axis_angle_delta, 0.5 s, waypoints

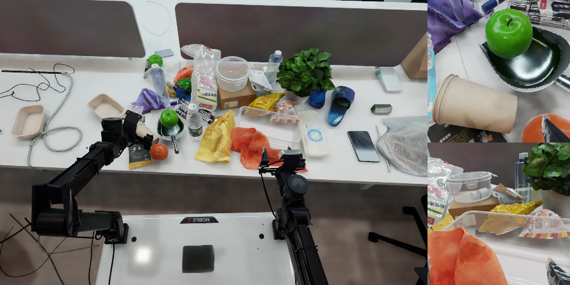R 246 -284 168, 100 7 -3, 6 -99 -10, 88. L 363 233 128, 72 -28 -64, -41 -91 -6, 88. Camera -185 -37 925, 53 -2 -85, -3 -100 1

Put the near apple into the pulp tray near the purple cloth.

left position: 12.3 -7.2 -4.9; rotation: 0.34 0.72 -0.61 34.1
